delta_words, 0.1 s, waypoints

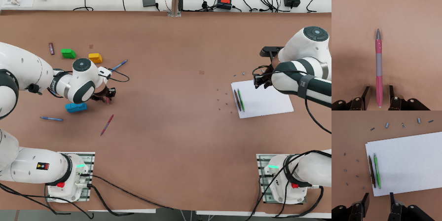R 447 833 400, 0 100 -1, 100 0 -1, 39. L -323 1024 409, 0 100 0, 97 0 26, 36. Camera 1038, 0 95 32, 100 0 0

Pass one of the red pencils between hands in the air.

R up 1 tipaway 0 open 1 L right 0 tipaway 0 close 35
